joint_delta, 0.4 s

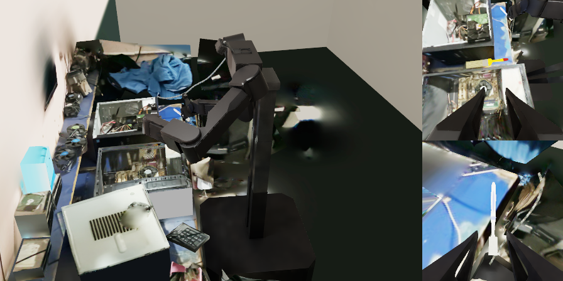R joints 11 1 -26 -91 -10 -32 35, 360 -475 37, 35 -61 -71, -86 -51 2, 51. L joints 65 -42 -80 92 66 -43 -42, 515 84 282, -3 -64 -77, -100 5 0, 39. Torso joints 21. Base. Camera 418 1689 1324, -8 -82 -56, -100 10 0

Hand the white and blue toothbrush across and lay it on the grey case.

R500497498505495500489499 L500500500500500500500499 B500500500
